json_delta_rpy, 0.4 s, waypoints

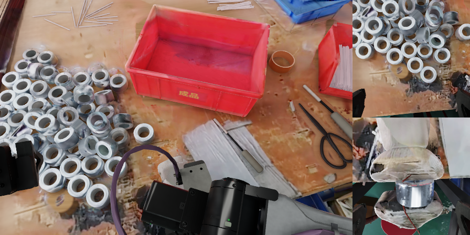R 148 -18 174, 17 2 -98, 5 -100 -1, 90. L 273 289 311, 46 -1 -89, -1 -100 1, 90. Camera 100 37 702, 46 -9 -88, -20 -98 0

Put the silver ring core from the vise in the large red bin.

{"right": {"position": {"x": -0.9, "y": -4.3, "z": -2.1}, "rotation": {"roll": -1.0, "pitch": 0.2, "yaw": -0.1}}}
